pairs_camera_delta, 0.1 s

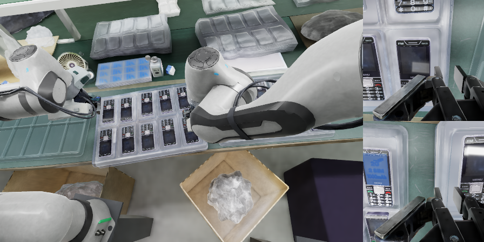R 76 -2 707, 8 40 91, -99 16 2, 24. L -369 -38 769, 8 39 92, -99 17 2, 25. Camera 705, -9 -47 -88

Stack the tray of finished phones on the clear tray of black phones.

R: position x=-2 y=-2 z=+1 rotation rx=+0.7 ry=-0.4 rz=+0.0 grip=+1 | L: position x=+0 y=+0 z=+0 rotation rx=-0.1 ry=-0.4 rz=+0.0 grip=-1
